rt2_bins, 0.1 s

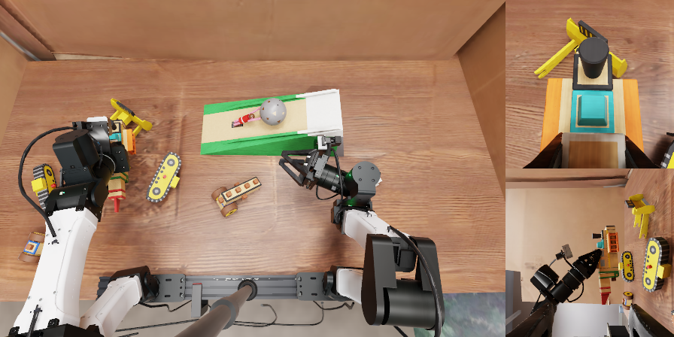R 299 -113 203, 41 91 1, 0 1 -100, 44. L 343 320 187, 72 18 -67, 16 -98 -9, 31. Camera 53 -33 850, 33 0 -95, -1 -100 0

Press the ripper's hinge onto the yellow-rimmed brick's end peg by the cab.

0 128 128 128 128 128 128 125 123 134 121 128 136 117 255
